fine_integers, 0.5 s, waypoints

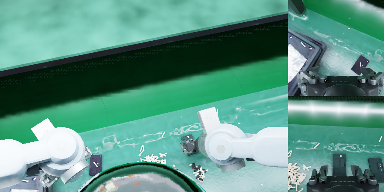R 398 -230 38, 42 5 -91, 11 -99 0, 56. L 358 150 114, 22 12 -97, 46 -89 0, 101. Camera 14 3 1021, 51 -10 -85, -20 -98 0
39843,-22958,3819,-30391,-1621,-6697,5606,35833,14990,11441,-29697,-7262,-3826,10099

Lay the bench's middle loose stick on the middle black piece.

39822,-22968,3807,-30387,-1622,-6702,5594,35382,15542,12182,-29705,-7233,-3822,10306
